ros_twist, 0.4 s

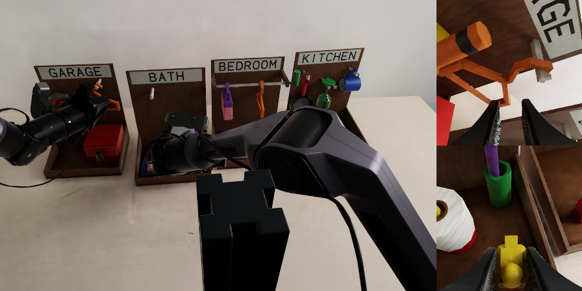R 439 8 46, 70 -17 -70, -23 -97 0, 24. L 523 219 155, 86 -46 -21, -1 -43 90, 18. Camera -132 -8 579, 76 -5 -65, -7 -100 0

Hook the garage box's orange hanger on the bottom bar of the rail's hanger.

right_twist: {linear: {x: 0.001, y: -0.007, z: -0.038}, angular: {x: 0.00, y: -0.02, z: -0.02}}
right_gripper: {position: 0.013}
left_twist: {linear: {x: 0.046, y: -0.020, z: -0.007}, angular: {x: 0.00, y: -0.02, z: 0.01}}
left_gripper: {position: 0.017}
